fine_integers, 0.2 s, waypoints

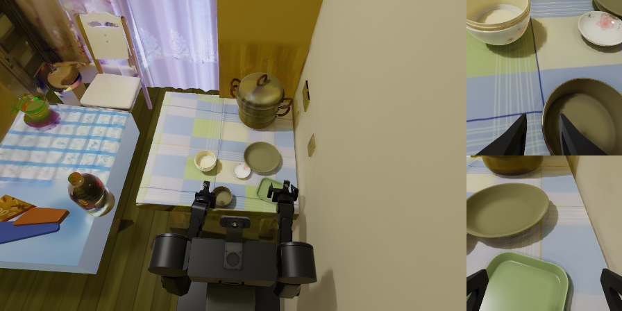R 442 -230 100, 92 0 -39, -1 -100 -1, 99. L 387 130 85, 78 -16 -61, -16 -99 5, 29. Camera -175 12 1317, 54 1 -84, 6 -100 3
44240,-23032,10035,-26130,252,-17339,9912,38690,13003,8467,27108,-1929,13349,2854

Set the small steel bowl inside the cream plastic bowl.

44301,-22950,10235,-26130,252,-17339,9911,39057,12917,7693,27537,-1991,12662,2948
